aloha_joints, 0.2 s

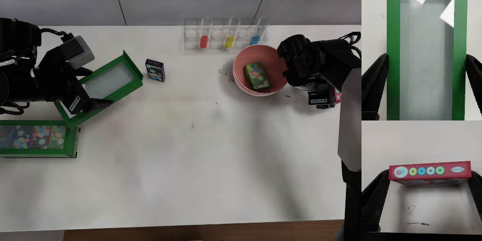R joints 8 145 -118 62 -52 110, 453 -403 35, 10 -78 -62, -96 8 -25, 86. L joints -8 114 -94 40 -26 40, 419 195 142, 34 -51 -79, -82 -57 1, 86. Camera 183 14 622, 30 -1 -95, -2 -100 0
[-0.148, 1.990, -1.648, 0.692, -0.454, 0.697, 0.88, 0.132, 2.532, -2.057, 1.074, -0.905, 1.920, 0.88]

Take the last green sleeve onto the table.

[-0.177, 1.850, -1.408, 0.690, -0.540, 0.911, 0.84, 0.132, 2.532, -2.057, 1.074, -0.905, 1.920, 0.83]
